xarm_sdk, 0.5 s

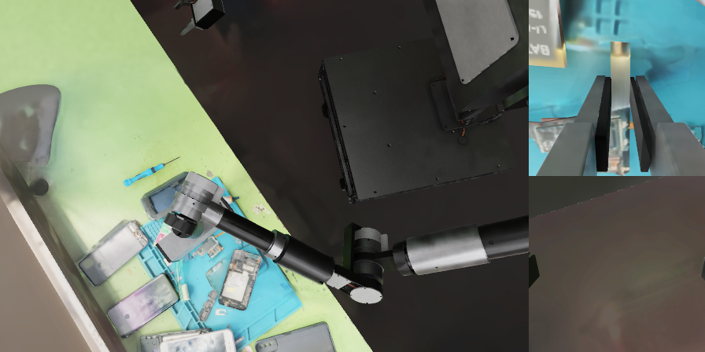R 706 -397 -200, 73 2 -68, 2 -100 -1, 82. L 717 272 14, 0 0 -100, -89 -46 0, 9. Base. Camera 596 332 931, -4 -17 -98, -98 20 0
right.set_servo_cartesian([706.2, -397.1, -199.8, -179.2, -46.9, 0.4])
right.set_gripper_position(850)
left.set_servo_cartesian([716.9, 271.9, 14.2, 179.9, 0.1, -62.8])
left.set_gripper_position(92)
base.move(0.0, 0.0, 0.0)

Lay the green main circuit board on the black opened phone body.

right.set_servo_cartesian([706.2, -397.1, -199.9, -179.3, -47.0, 0.4])
right.set_gripper_position(842)
left.set_servo_cartesian([707.3, 276.7, 38.4, 179.5, 0.1, -63.6])
left.set_gripper_position(40)
